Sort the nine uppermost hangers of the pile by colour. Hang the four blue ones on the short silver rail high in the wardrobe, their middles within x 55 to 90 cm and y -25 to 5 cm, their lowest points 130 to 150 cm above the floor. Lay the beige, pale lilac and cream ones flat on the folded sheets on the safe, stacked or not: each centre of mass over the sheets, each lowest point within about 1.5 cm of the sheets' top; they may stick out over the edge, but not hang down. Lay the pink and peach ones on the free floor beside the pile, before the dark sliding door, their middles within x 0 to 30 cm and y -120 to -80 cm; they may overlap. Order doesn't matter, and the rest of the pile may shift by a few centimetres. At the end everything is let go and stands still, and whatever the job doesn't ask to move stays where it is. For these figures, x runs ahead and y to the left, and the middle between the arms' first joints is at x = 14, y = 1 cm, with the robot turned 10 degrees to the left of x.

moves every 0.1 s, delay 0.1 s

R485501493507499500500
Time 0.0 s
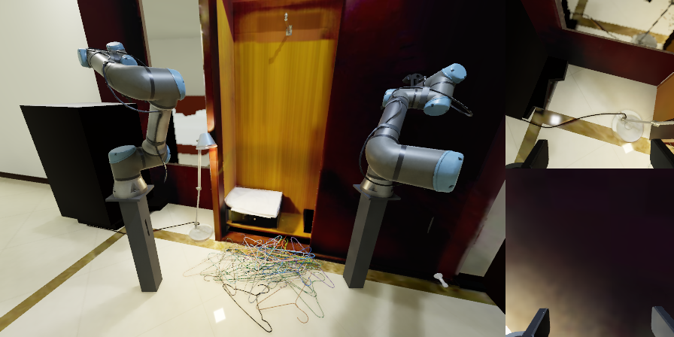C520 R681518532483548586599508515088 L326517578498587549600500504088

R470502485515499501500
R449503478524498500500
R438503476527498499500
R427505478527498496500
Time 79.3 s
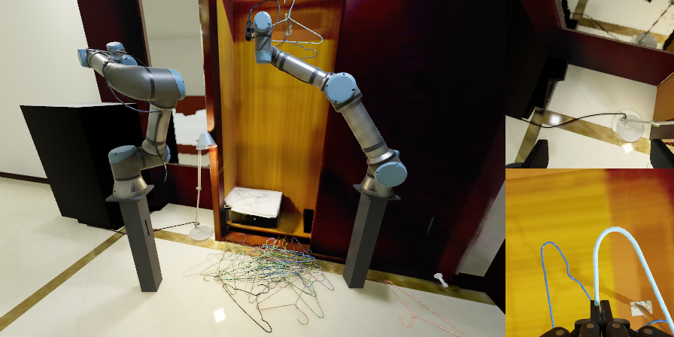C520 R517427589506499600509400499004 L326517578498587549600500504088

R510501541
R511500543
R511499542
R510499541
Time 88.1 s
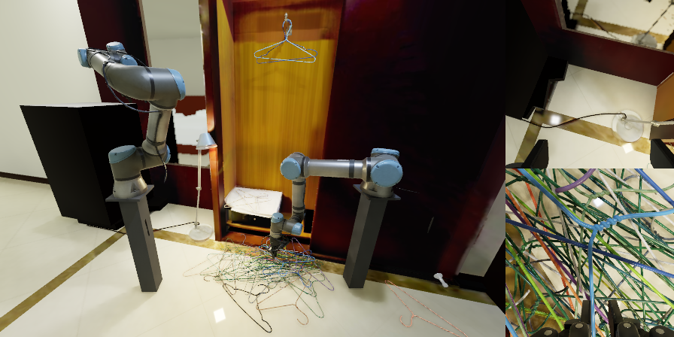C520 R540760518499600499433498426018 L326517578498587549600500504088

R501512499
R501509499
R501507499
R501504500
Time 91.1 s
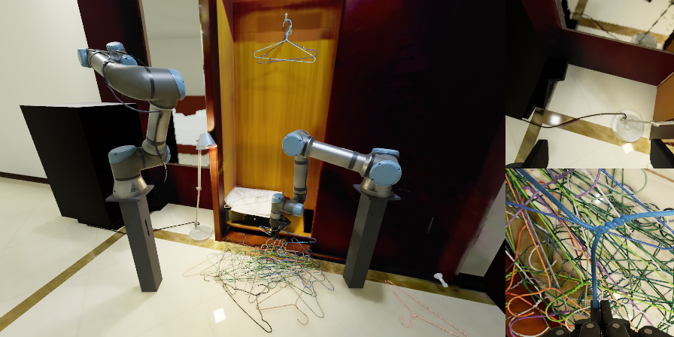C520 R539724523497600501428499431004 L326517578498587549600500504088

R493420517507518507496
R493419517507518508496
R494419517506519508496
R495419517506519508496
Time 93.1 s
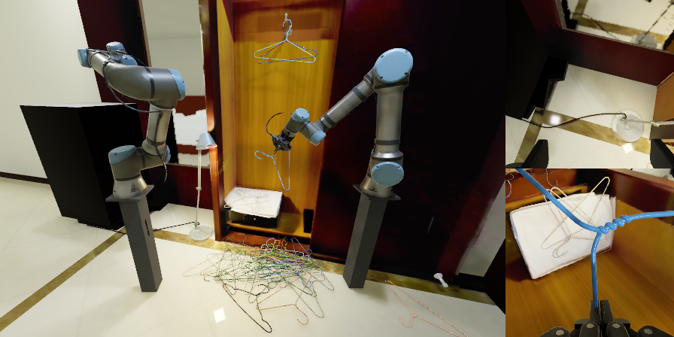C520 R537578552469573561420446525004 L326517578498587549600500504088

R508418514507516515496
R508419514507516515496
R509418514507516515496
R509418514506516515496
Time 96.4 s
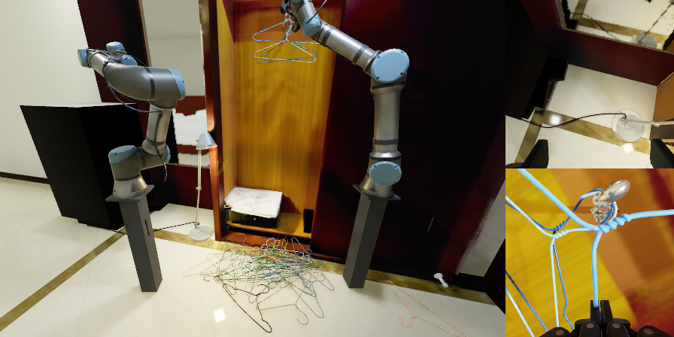C520 R567411587524511597549413498004 L326517578498587549600500504088

R509500537
R507504534
R506508533
R499518525
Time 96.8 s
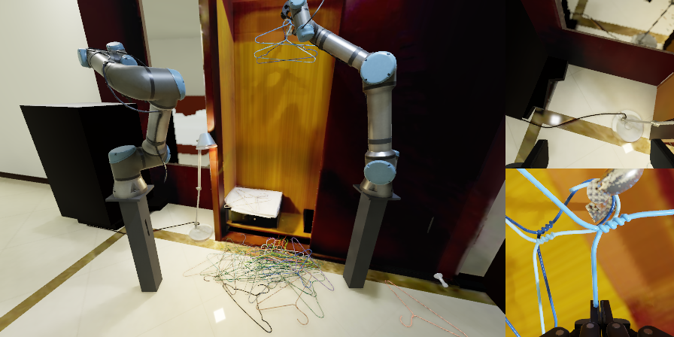C520 R570411600526510596549413496004 L326517578498587549600500504088

R493526518
R489529509
R491526505
R494521501
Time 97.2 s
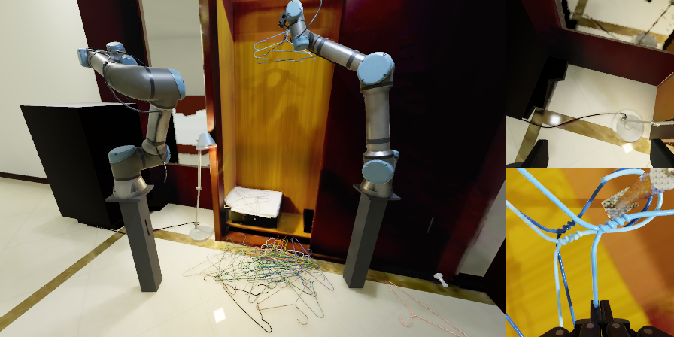C520 R568420607526510596549413496004 L326517578498587549600500504088

R497517498
R500512497
R501511497
R501506498
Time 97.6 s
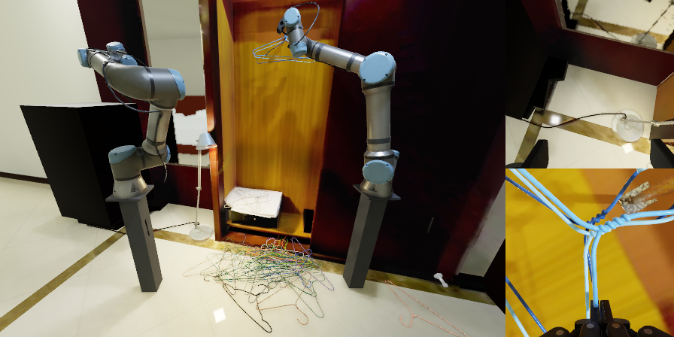C520 R566427607526510596548413497004 L326517578498587549600500504088

R501502498
R501499499
hold
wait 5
R500500499500500500514
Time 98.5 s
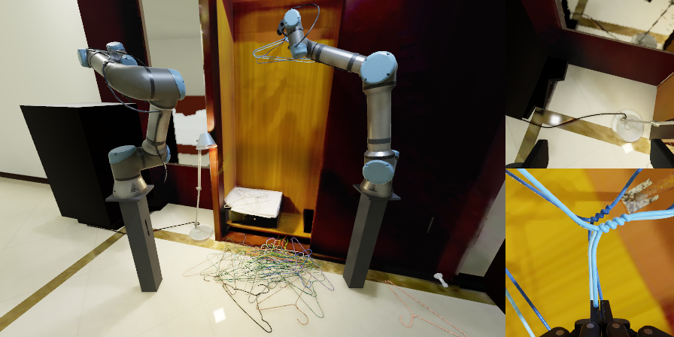C520 R567428606526510596549413496004 L326517578498587549600500504088

R500500499500500500514
R497498489500500500514
R494498479
R489498463500499499500
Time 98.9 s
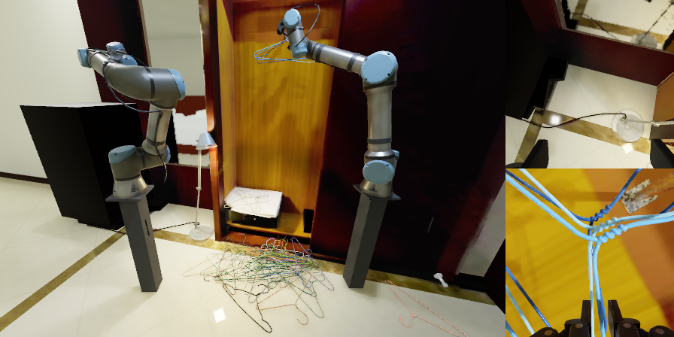C520 R566427604526510596549413496018 L326517578498587549600500504088

R487499455499497498500
R483524450495491490500
R481548450491485483500
R481570454490481476500
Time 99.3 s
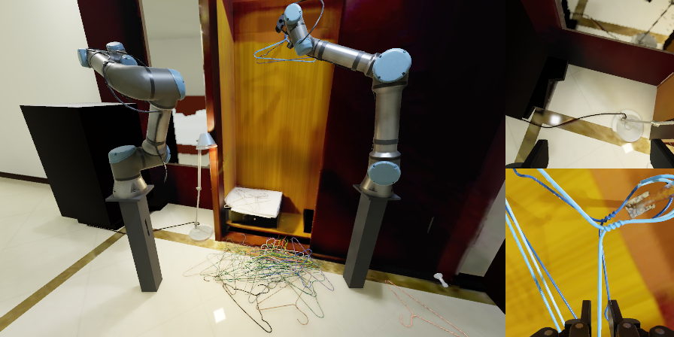C520 R561432588520512597542409503018 L326517578498587549600500504088

R482572457491480476500
R484576462492480475500
R484577463493480476500
R486579465495481476500
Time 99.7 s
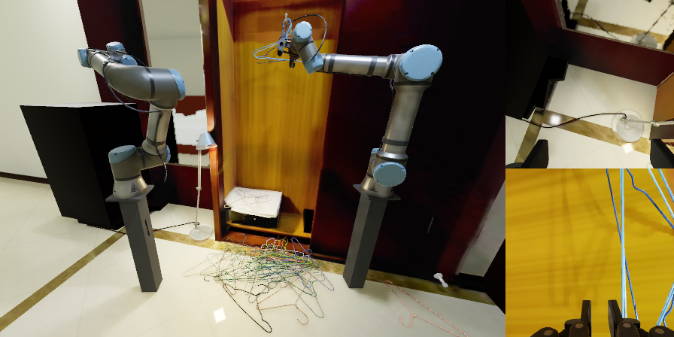C520 R555459572500520598510403520018 L326517578498587549600500504088

R487580466496481476500
R488580467496481476500
R489580468496481477500
R490580468497481477500
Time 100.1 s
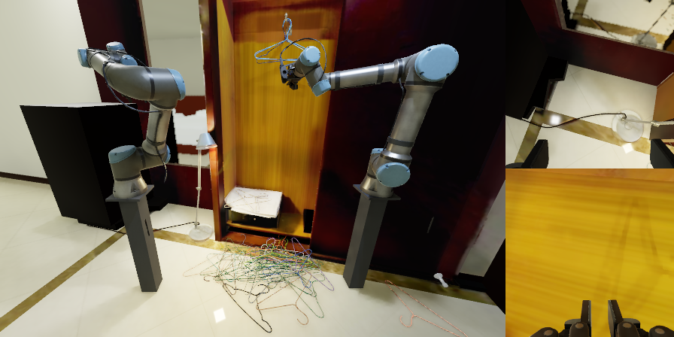C520 R550488560484528595475406523018 L326517578498587549600500504088

R490581469498481478500
R491582469498481477500
R492582469498481478500
R493583469498480478500
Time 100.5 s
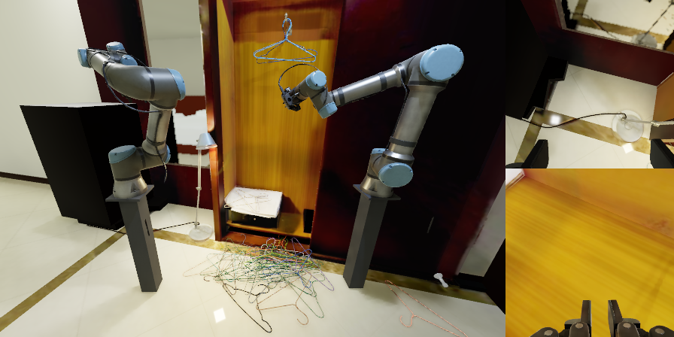C520 R547517549471537588445418516018 L326517578498587549600500504088

R493583470498480478500
R493584470498480478500
R494583470498480478500
R496584470498480479500
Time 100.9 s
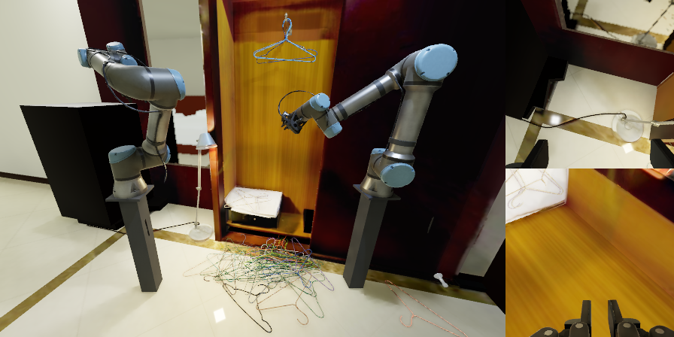C520 R545548538462548579422437501018 L326517578498587549600500504088

R497583470499480479500
R498584470499479479500
R499584469498479478500
R500584470498479478500
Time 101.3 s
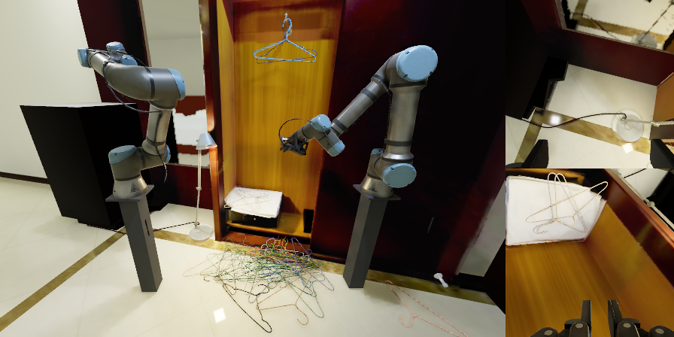C520 R544578527457560567411460480018 L326517578498587549600500504088

R500584469498479479500
R502584470498478479500
R503584470497478479500
R504584471497478479500
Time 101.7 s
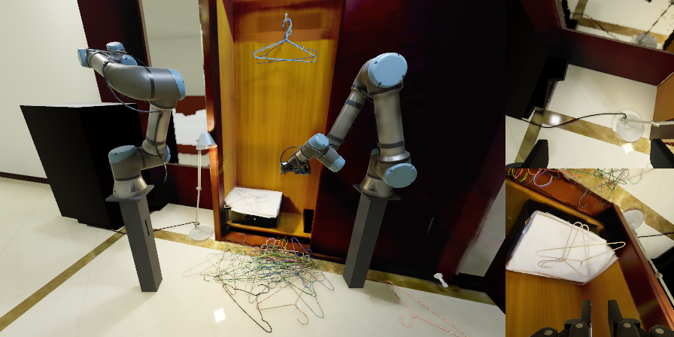C520 R544608516459573554412483456018 L326517578498587549600500504088

R505585470497478480500
R506584471498477480500
R507584471498477481500
R507583472498476481500
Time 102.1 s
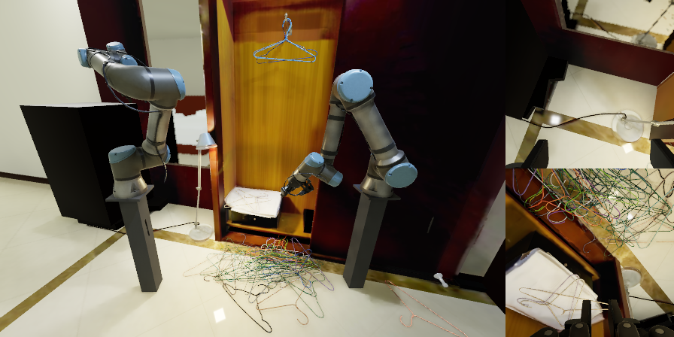C520 R546639505466585541426502433018 L326517578498587549600500504088

R508584472497476482500
R509584474497476482500
R511585474497476483500
R512584475497476484500
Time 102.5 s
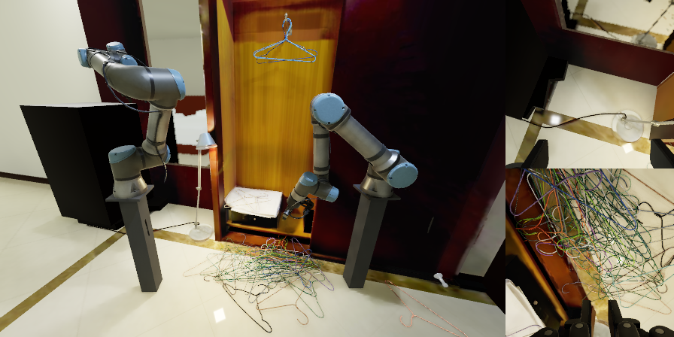C520 R549669495476593529452514414018 L326517578498587549600500504088

R512585475497476484500
R512585477497476485500
R513586478497476485500
R513581483497478487500
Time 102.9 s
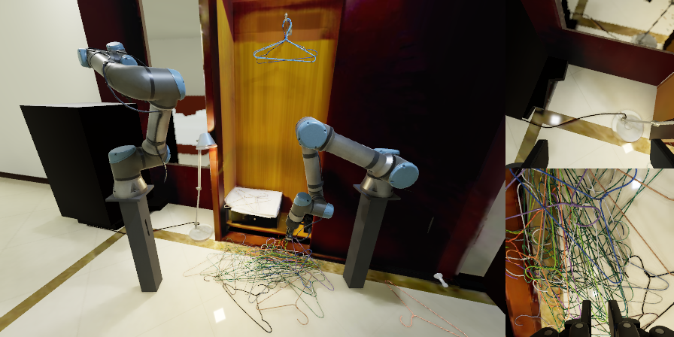C520 R553700487487597520483518403018 L326517578498587549600500504088

R512577486497480489500
R507563494498488493500
R503552499499494497500
R501528502
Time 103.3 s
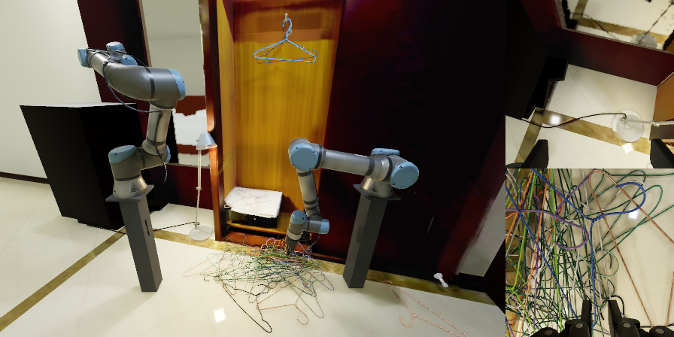C520 R556726483495599515506515401018 L326517578498587549600500504088

R502512501
hold
hold
hold
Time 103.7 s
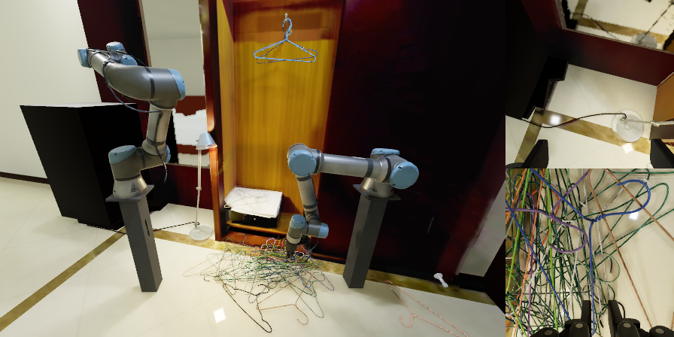C520 R556730483495599515507515401018 L326517578498587549600500504088

hold
R500516503
R499532505
R499551508
R499557509
R500554509
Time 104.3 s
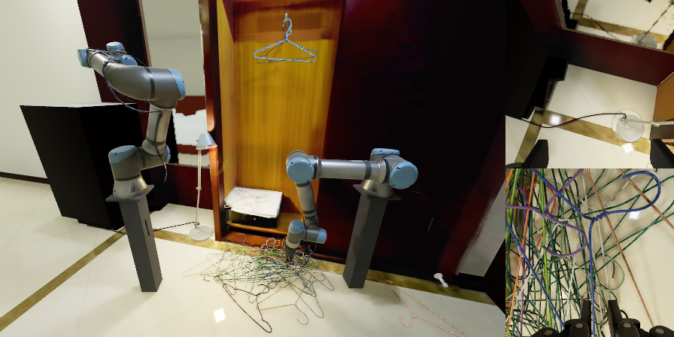C520 R555743485495599515507515401018 L326517578498587549600500504088

R500547507
R500536505
R500531504
R501523503
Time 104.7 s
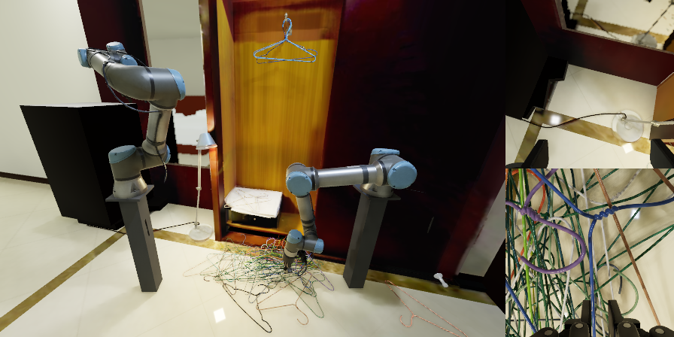C520 R555759488495599515507515401018 L326517578498587549600500504088

R501520503
R501515502
R501512502
R501509501
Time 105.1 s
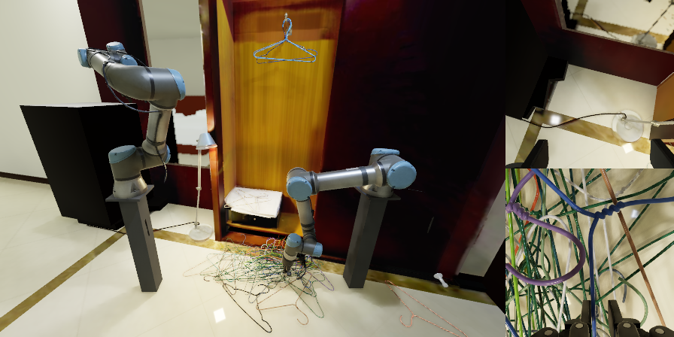C520 R555765489495599515507515401018 L326517578498587549600500504088

R501507501
R501504500
R502502500
R501501500
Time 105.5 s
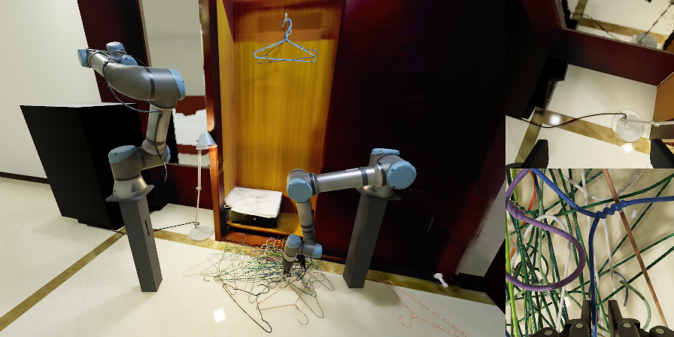C520 R555767489495599515507515401018 L326517578498587549600500504088

R501502500
R501502500
hold
R500500500500500500482
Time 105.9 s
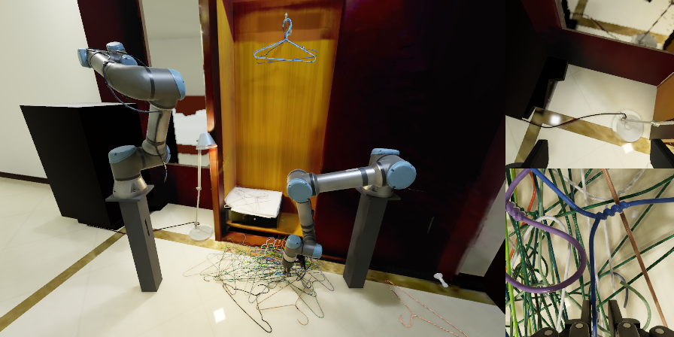C520 R555768489495599515507515401018 L326517578498587549600500504088

R500500500500500500482
R501497495500500500483
R501493491
R500486490
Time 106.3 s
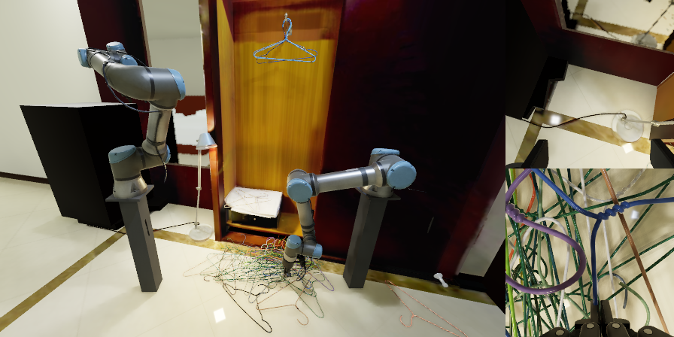C520 R555767488495599515507515401004 L326517578498587549600500504088

R498481494
R498472497
R497465499
R496451500
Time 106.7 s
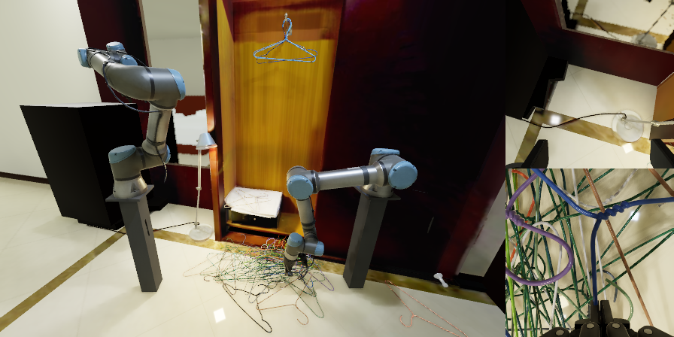C520 R556760486496599515507515401004 L326517578498587549600500504088

R497443501
R497442501
R497447501
R497468501
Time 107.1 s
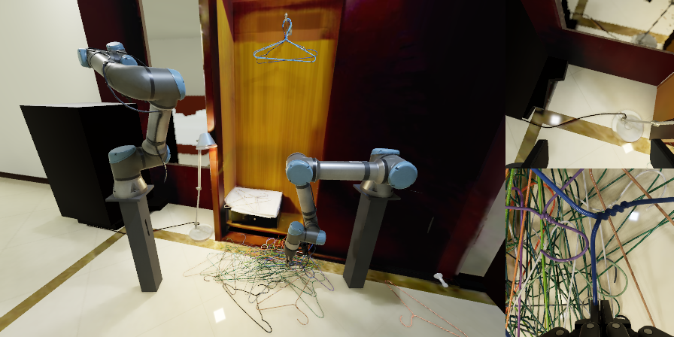C520 R556741486496599515507515401004 L326517578498587549600500504088

R497485501
R498499501
R499499500
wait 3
R496482505501505502497
R494464509502510505497
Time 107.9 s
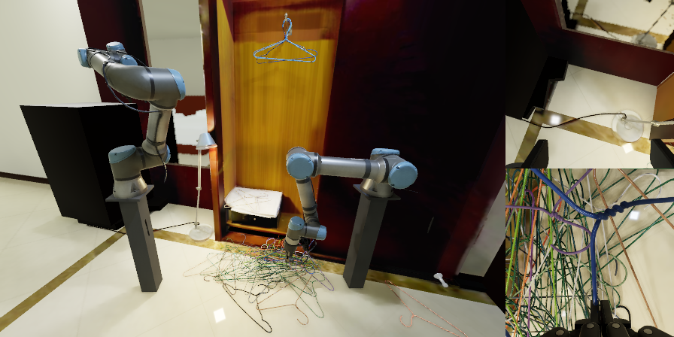C520 R555735486495599515506515401004 L326517578498587549600500504088

R490441515503516509497
R490432517503518511497
R489424520503520512497
R490424520502521513497
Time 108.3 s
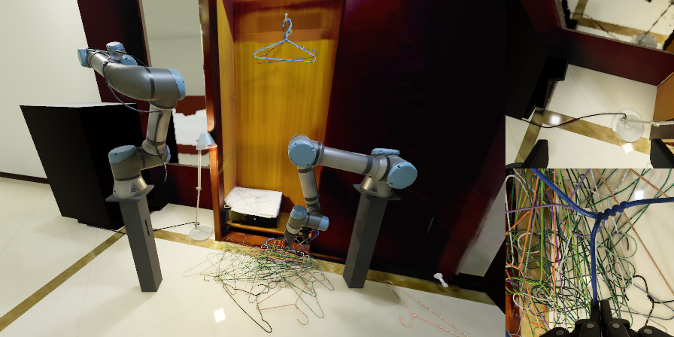C520 R552714491488597520485518403004 L326517578498587549600500504088

R489423521502521513497
R490423521502520514497
R491422521503520514497
R493423521503520514497
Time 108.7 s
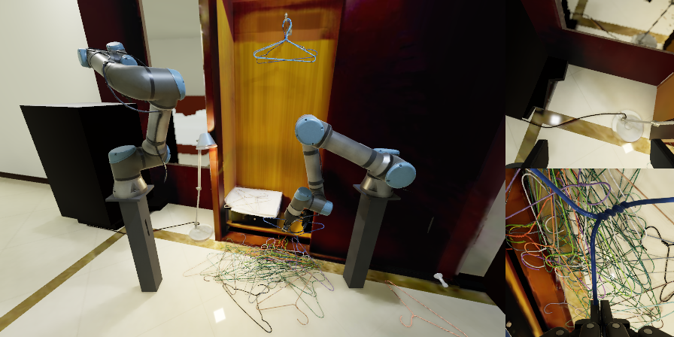C520 R548686498478594527458516411004 L326517578498587549600500504088

R493422521503520515497
R494423522502520515497
R494423522502519516497
R495423523502519516497
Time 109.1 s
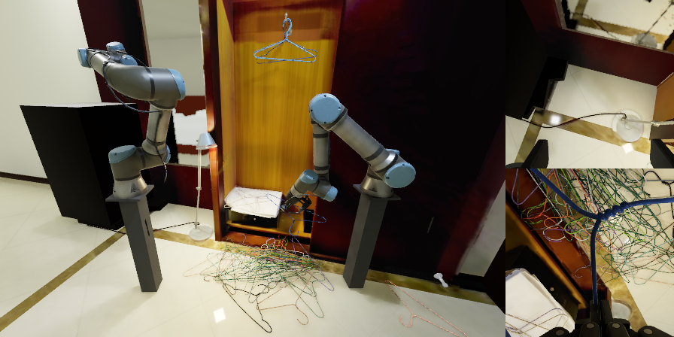C520 R546657506468587537434508425004 L326517578498587549600500504088

R496423522502519517497
R497423523502519518497
R498423523502519518497
R499423523503518518497
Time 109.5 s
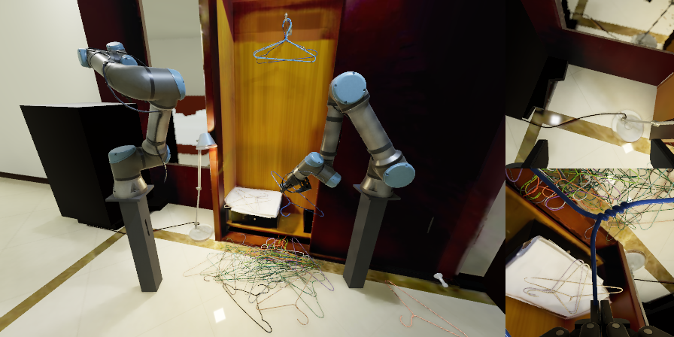C520 R544629514460578548418493443004 L326517578498587549600500504088

R499422523502518518497
R500423523502518519497
R501423524502518519497
R502423524502518520497
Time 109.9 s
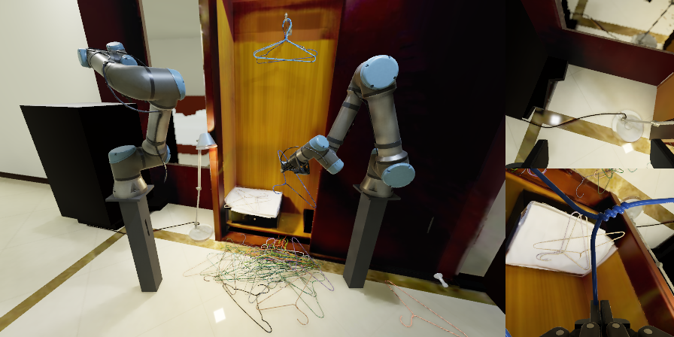C520 R544600523455567560411474463004 L326517578498587549600500504088

R502423524502517519497
R503423524502517520497
R503423524502517519497
R505422524501517520497
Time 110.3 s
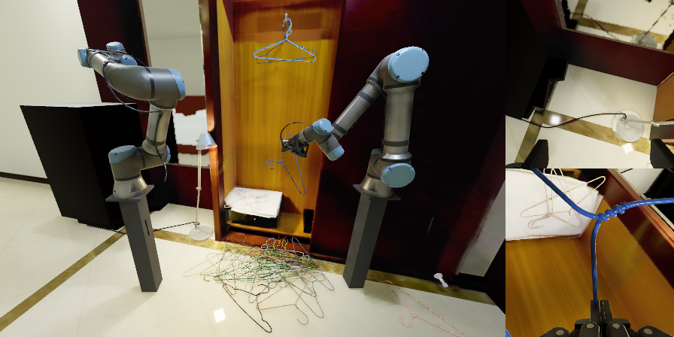C520 R545572531455553571414453481004 L326517578498587549600500504088

R505422523501517520497
R506423523501516520497
R506423523502516520497
R507423524501516519497
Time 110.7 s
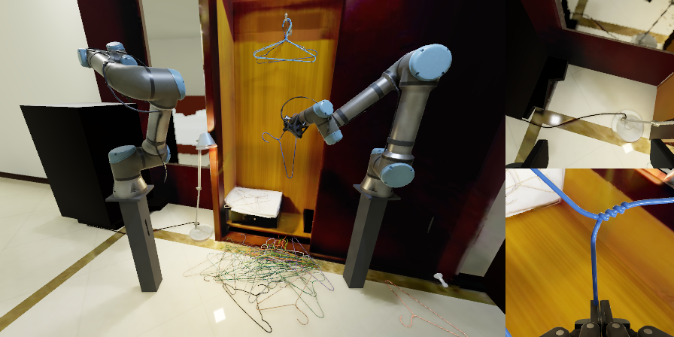C520 R546544540459541581427432497004 L326517578498587549600500504088

R508423523501516520497
R509423523501516520497
R510423522502515520497
R510423523501515520497
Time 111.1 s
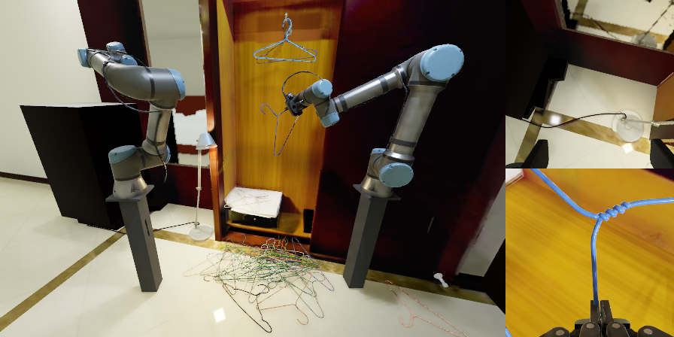C520 R549515548467530589447416509004 L326517578498587549600500504088

R510424523501515520497
R510423523501515520497
R511424522502515520497
R512424522502515520497
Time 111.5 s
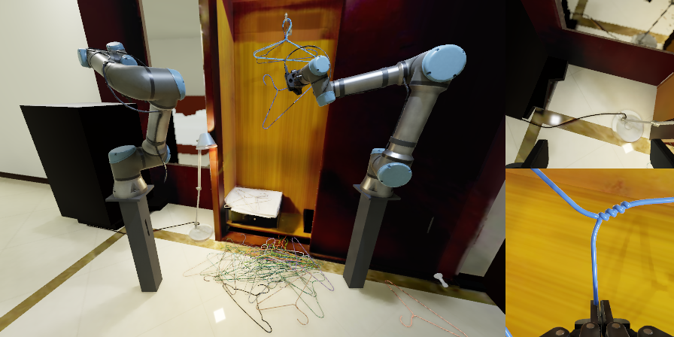C520 R553487557478522595473405516004 L326517578498587549600500504088

R512426523502515520497
R512425523502514520497
R513425523503514521497
R514425522503514521497
